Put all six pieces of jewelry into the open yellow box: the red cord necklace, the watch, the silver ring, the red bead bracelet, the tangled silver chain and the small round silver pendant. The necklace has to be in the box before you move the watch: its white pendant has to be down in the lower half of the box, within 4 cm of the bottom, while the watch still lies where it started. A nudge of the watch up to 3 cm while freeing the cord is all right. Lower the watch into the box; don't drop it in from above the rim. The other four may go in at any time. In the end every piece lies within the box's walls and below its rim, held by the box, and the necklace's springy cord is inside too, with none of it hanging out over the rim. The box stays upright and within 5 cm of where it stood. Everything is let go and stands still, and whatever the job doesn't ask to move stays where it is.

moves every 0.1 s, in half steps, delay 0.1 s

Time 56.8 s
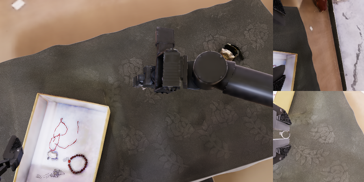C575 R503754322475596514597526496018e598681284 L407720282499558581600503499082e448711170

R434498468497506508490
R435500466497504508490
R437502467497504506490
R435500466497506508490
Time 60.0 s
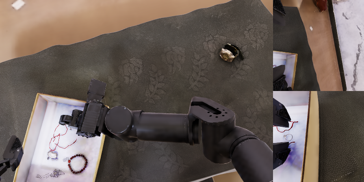C575 R443787297459591510588542478033e549697274 L407720282499558581600503499082e448711170

R500468500502496498509
R500434500505494497509
R501404506506490499519
R511392508506488499515
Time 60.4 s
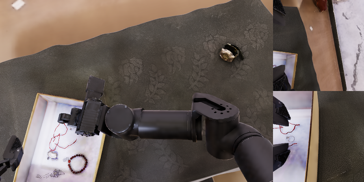C575 R444776297461591510590540482043e553695278 L407720282499558581600503499082e448711170

R535400520508488499521
R553410523506488499515
R570424530505488497520
R571428533506488499514
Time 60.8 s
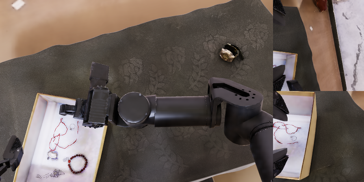C575 R456759303462592511592538491065e565689285 L407720282499558581600503499082e448711170

R568440530506490499516
R561448525504490499511
R530468511502494500507
R507486505
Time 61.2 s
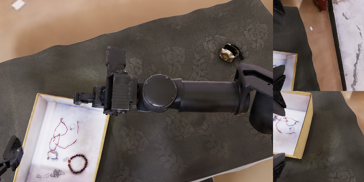C575 R468749309463592512593538498081e576684289 L407720282499558581600503499082e448711170

R497498493
R499500496
R499500496
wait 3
R501502504502500500500e500498500
R504506523508500501500e506496503
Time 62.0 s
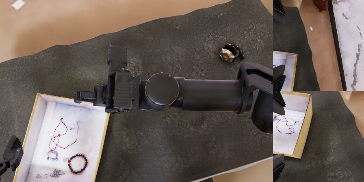C575 R467749308462592512592538498082e577683289 L407720282499558581600503499082e448711170

R511512551516500503500e511492504
R523518577522500504500e521488506
R534522595528498503500e527484507
R546524610532494504500e532480506
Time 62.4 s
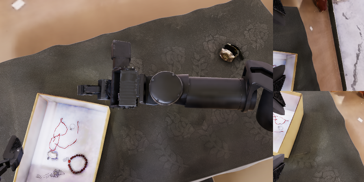C575 R470752321459587525591541506082e581681290 L407720282499558581600503499082e448711170

R557524618534492502500e537476507
R574526623535488498500e540474505
R585526616535484496500e544472504
R604528614534482492500e549470500
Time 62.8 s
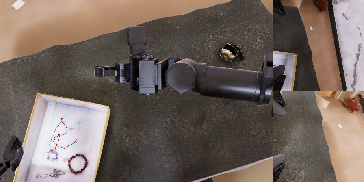C575 R482756345453578542588539526082e588677291 L407720282499558581600503499082e448711170

R619530600531476487500e549468498
R635532589527474484500e549466496
R651536575522474481500e550466493
R664542559514474476500e548468490
